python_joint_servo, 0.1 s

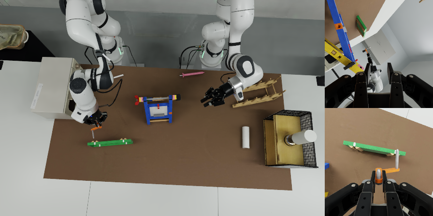R joints -11 5 17 -102 -4 123 -8, 652 -317 286, 29 2 -96, 29 -96 7, 15. L joints 10 -20 -3 -145 -94 110 -22, 517 256 307, 50 -85 -18, 77 33 55, 36. Camera 875 42 1449, -27 -1 -96, -4 100 0
right.servo_j([-0.190, 0.082, 0.293, -1.785, -0.071, 2.140, -0.146])
right.gripper.move(0.015)
left.servo_j([0.167, -0.349, -0.055, -2.538, -1.645, 1.926, -0.380])
left.gripper.move(0.036)

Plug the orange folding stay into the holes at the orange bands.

right.servo_j([-0.159, 0.096, 0.319, -1.747, -0.006, 2.093, -0.011])
right.gripper.move(0.000)
left.servo_j([0.166, -0.360, -0.076, -2.515, -1.637, 1.991, -0.535])
left.gripper.move(0.035)
